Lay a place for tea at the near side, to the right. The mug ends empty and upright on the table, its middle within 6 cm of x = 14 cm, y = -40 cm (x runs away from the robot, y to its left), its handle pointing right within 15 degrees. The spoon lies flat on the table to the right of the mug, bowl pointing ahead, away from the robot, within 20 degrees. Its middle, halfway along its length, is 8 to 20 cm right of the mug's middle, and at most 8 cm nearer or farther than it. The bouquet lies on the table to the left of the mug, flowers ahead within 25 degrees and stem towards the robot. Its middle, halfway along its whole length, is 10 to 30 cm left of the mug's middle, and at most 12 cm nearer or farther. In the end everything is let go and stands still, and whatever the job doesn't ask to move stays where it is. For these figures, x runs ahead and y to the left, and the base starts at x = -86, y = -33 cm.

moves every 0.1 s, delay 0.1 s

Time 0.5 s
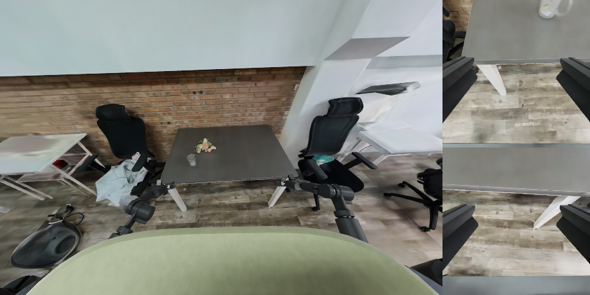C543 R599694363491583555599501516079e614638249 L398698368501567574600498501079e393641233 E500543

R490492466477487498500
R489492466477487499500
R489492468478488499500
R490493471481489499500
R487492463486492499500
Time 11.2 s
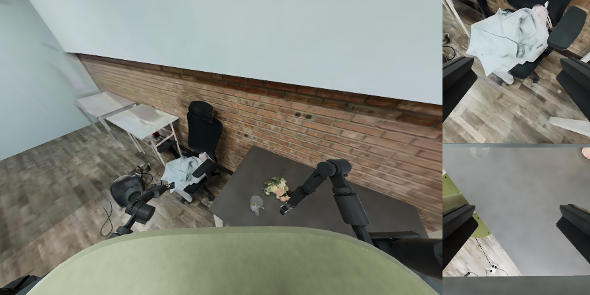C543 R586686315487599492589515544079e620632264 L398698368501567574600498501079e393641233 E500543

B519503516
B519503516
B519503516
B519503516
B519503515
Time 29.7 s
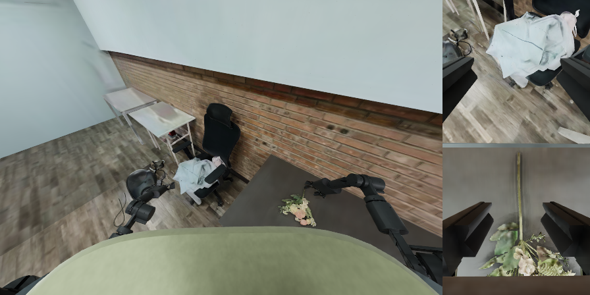C543 R649710356505594534573520435048e639626257 L398698368500567574600498501079e393641233 E500543

R505533510500499500492
R503527508500500500492
R501520506
R500518505
R500517505
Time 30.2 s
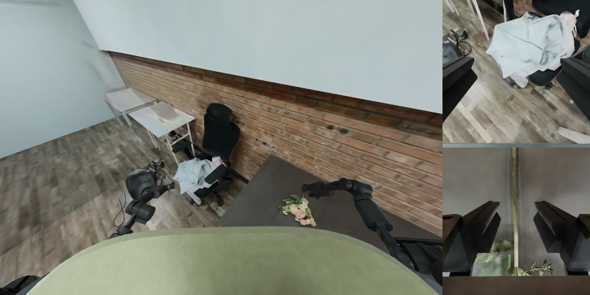C543 R651724360506594535573520435037e635627262 L398698368500567574600498501079e393641234 E500543

R499516506500500501495
R499517505500500501495
R499509503500500500465e491502507
R499502502500500500470e494502502
R499500501500500500482
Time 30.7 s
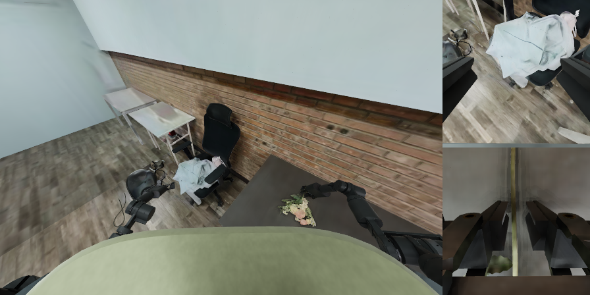C543 R651729362505594535573520435005e631627266 L398698368500567574600498501079e393641234 E500543

hold
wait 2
R500489499
R500478500
R500475500
R501474499
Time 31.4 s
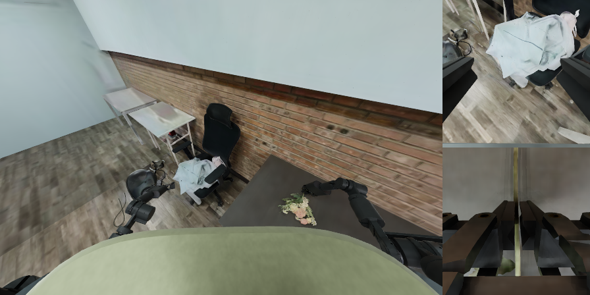C543 R649722363505594535574520435005e632627265 L398698368500567574600498501079e393641234 E500543

R501485499
R501496500
hold
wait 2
R496497496500495500496
R493493493500490500496
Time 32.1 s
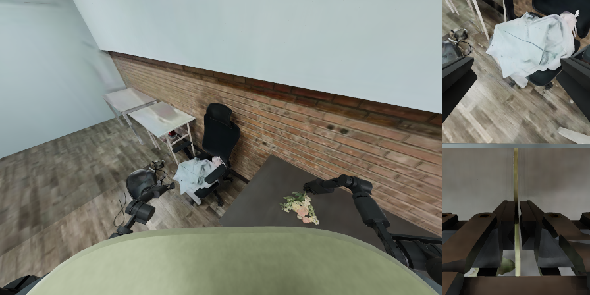C543 R649718362504594535576520438005e635627262 L398698368500567574600498501079e393641234 E500543

R489489489500484500496
R486486486500480500496
R483483482500476501496
R481480480500472501496
R479480479500471500496
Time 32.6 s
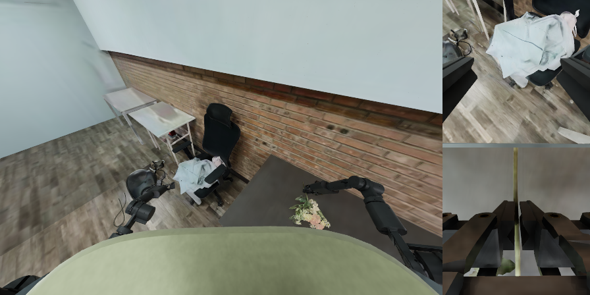C543 R641709354489593534594521474005e641626256 L398698368500567574600498501079e393641234 E500543

R478481479500471500496e507497492
R478484478500470500496e505498495
R477486478500470501496
R478488479500470501496
R479490480500471500496
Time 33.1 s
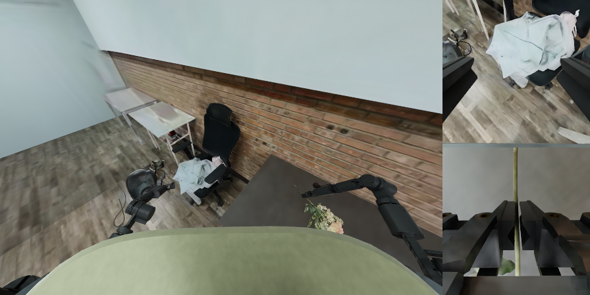C543 R629701342472593523593521530005e645623253 L398698368500567574600498501079e393641234 E500543

R480493480500471500496
R480494481500470500496
R480495481499470500496e495500514
R479497481499470500496e492502514
R478499480500470500496
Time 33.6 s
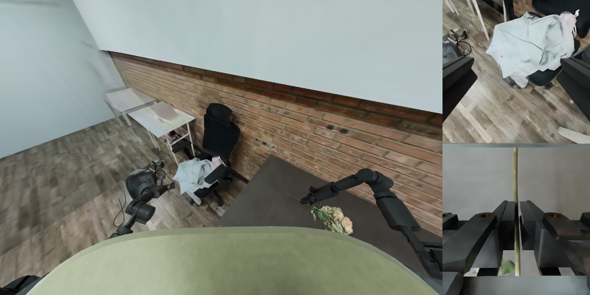C543 R619698331464593504562521576005e646622258 L398698368500567574600498501079e393641234 E500543

R478499480500470500496
R479500480500470500496
R480501481500470500496
R480504481500470500496
R481505482500470500496
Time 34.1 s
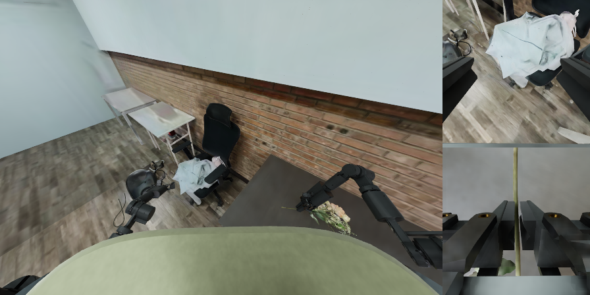C543 R608699320467593484510520597005e641622264 L398698368500567574600498501079e393641234 E500543

R479511480500470499496e482508511
R478517479500470499496e478511508
R477525479499470500496
R478530480499471500496
R481529483500475500496
